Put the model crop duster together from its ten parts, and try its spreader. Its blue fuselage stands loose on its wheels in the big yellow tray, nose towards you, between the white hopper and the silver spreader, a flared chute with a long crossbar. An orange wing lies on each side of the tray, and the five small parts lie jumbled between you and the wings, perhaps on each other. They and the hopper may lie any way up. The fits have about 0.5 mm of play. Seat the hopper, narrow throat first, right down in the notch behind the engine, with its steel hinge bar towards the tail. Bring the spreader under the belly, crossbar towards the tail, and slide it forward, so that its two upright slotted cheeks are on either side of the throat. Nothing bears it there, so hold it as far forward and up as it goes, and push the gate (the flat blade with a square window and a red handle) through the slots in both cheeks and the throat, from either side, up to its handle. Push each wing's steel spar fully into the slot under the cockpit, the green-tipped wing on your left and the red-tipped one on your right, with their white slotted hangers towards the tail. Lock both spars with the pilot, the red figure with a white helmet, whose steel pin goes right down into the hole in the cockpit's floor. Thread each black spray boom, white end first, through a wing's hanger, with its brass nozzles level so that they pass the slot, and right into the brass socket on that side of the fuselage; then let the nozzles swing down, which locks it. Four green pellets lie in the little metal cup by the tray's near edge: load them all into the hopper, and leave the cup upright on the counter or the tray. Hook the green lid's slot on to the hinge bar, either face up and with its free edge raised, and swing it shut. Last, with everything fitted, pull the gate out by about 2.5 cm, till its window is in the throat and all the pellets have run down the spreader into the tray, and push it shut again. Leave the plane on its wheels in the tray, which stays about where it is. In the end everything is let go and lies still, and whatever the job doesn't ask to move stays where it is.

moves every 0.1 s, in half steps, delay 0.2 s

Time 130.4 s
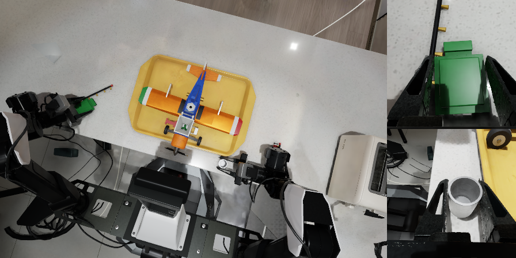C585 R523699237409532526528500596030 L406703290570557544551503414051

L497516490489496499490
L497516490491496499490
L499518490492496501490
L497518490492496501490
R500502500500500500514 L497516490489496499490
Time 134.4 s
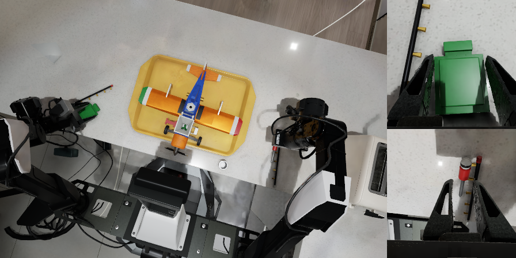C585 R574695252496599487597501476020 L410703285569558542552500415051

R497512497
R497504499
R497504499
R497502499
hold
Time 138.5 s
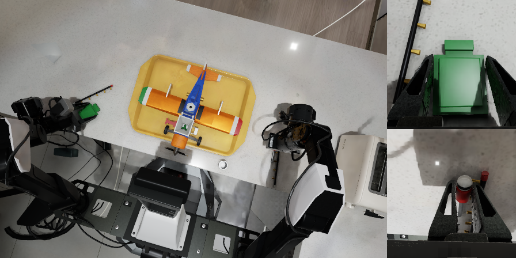C585 R573704250497599488597501478015 L410704285569559542556495417051

R461400523523484512490 L494510495494496502490
R434398542542470520490 L495508497494496502490
R414404546550464524490 L495510497494496502490
R410410546554462525490 L495510497494496502490
R406420542555460527490 L494510495494496502490
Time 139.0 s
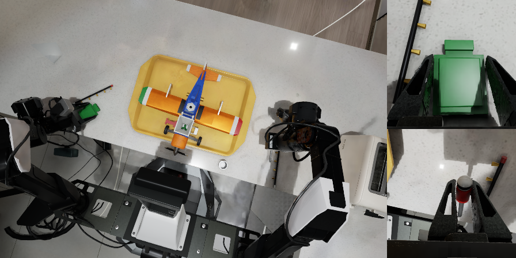C585 R563688255485599503599515496015 L410704285569559543556495417051

R405426539555460529490 L494510495494498502490
R405430539555460529490 L494510495494498502490
R405434537553460527490 L495508497494496502490
R405436537553460527490 L495510497494496502490
R405438537553460527490 L495510497494496502490
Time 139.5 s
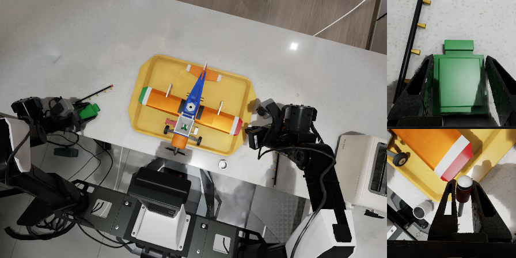C585 R539673266455582534586530541015 L410704285569559542555495417051

R405444537551460528490 L495510497494496502490
R403450537549460529490 L495510497496496501490
R403460537549460529490 L494510495496496501490
R403470537549460529490 L494510495
R403484537548460527490 L494508495494496502490
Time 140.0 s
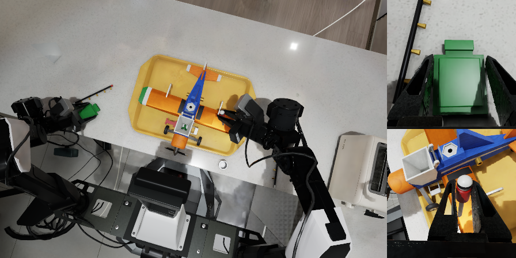C585 R516660276424549543557520579015 L410704285569559543556495417051

R403494537546458527490 L495508497494496502490
R432516524526474517490 L495510497494496502490
R461534517506494505490 L494510495494496502490
R485518505 L494510495494496502490
R492498501 L494510495494498502490
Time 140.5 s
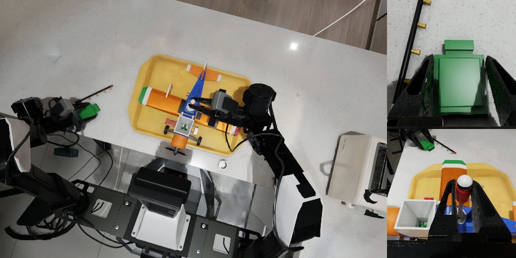C585 R498661283408524532534502594015 L410704285569559543556495417051

R497488499 L494510495494498502490
R497488499 L495508497494496502490
R497486499 L495508497494496502490
R499486498 L495510497494496502490
R500488500 L494510495494496502490
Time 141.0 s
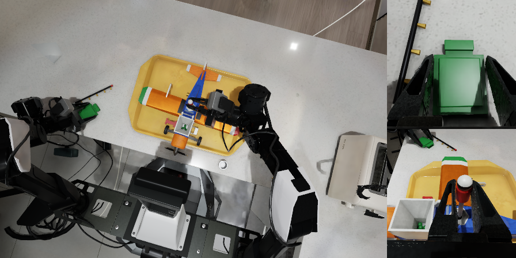C585 R497663283408524532533502594015 L410704285569559542555495417051

R500492500 L494510495494496502490
L495510497494496502490
L495510497494496502490
L494510495496496501490
L494510495
L494510495494496502490
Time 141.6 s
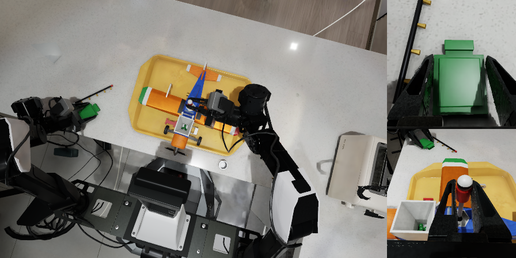C585 R497662283408523532533502594015 L410704285569559543556495417051

L494510495494496502490
L495510497494496502490
R502508499 L494510495494496502490
R504514501 L494508495494496502490
R505512503 L494510495494496502490
R503510501 L495510497494498502490
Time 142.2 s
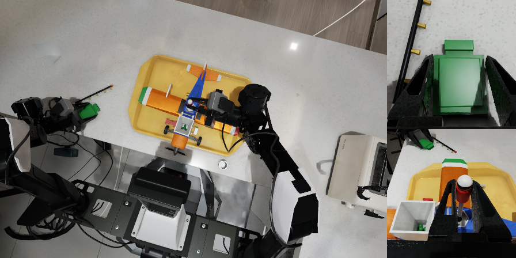C585 R497662283408523532533501594015 L410704285569559543556495417051

R505512503 L495510497494498502490
R505514503 L494510495494496502490
R503514503 L495510497494496502490
R503516501 L494510495494496502490
R503518501 L494510495494496502490
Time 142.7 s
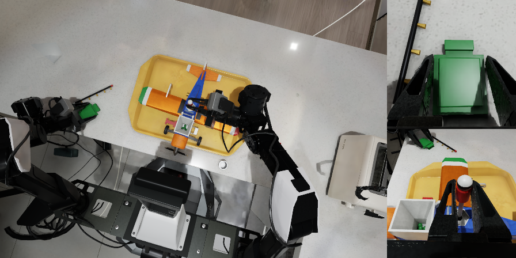C585 R497663283408523532533502594015 L410704285569559542555495417051

R503520501 L495510497494496502490
R503520501 L495510497494496502490
R504516501 L494510495494496502490
R503512501 L494510495494496502490
R503510501 L494510495494496502490
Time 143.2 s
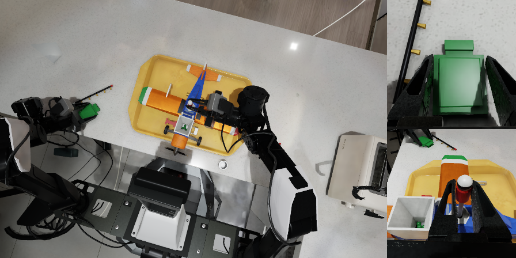C585 R497665283408523532533501594015 L410703285569559542555495417051

R503510501 L494510495494496502490
R503510501 L494510495494496502490
R503510501 L494510495494496502490
R503506501 L494510495494496502490
L494510495494496502490
L494510495494496502490
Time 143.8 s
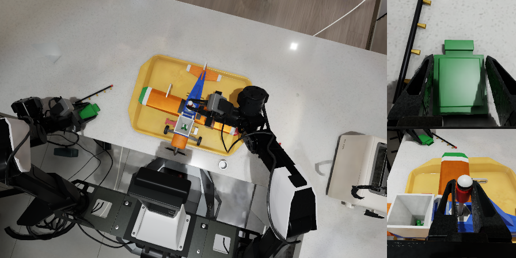C585 R497666283408523532533502594015 L410703285569559542555495417051

L495510497494496502490
L494510495494496502490
L494510495494496502490
L494510495494496502490
R500512500502500499508 L494510495494496502490
R500524500 L494510495
R500532500 L494510495494496502490
R500530500 L494510495494496502490
R498526501 L494510495494496502490
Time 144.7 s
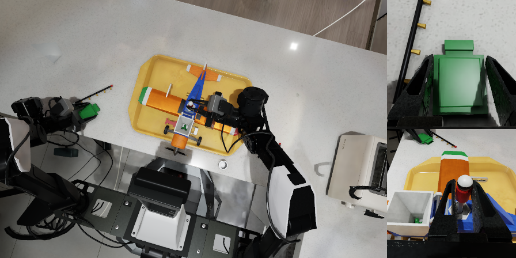C585 R497669283408523532533500594015 L410703285569559542555495417051

R498516501 L494510495494496502490
R500514500 L494510495
R499516498 L494510495494496502490
R500520500 L494510495
R498520501 L494510495
